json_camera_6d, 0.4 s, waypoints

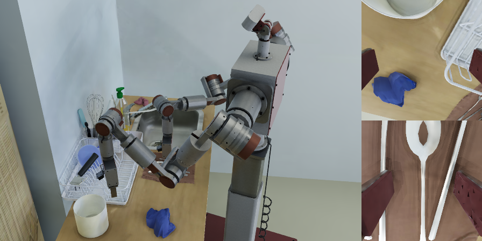R -63 197 2064, 0 83 56, 4 -56 83, 54. L -281 271 1687, 1 82 58, -30 -55 78, 84. Camera 1355, 0 -83 -56
{"right": {"position": [-0.063, 0.197, 2.064], "rotation": [-0.999, -0.026, 0.033, 0.042, -0.561, 0.826], "gripper": 0.054}, "left": {"position": [-0.281, 0.271, 1.687], "rotation": [-0.955, 0.178, -0.237, -0.297, -0.547, 0.783], "gripper": 0.084}}

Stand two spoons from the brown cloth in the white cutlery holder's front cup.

{"right": {"position": [-0.063, 0.200, 2.067], "rotation": [-0.999, -0.025, 0.033, 0.042, -0.561, 0.827], "gripper": 0.017}, "left": {"position": [-0.281, 0.271, 1.687], "rotation": [-0.955, 0.178, -0.237, -0.297, -0.547, 0.783], "gripper": 0.084}}
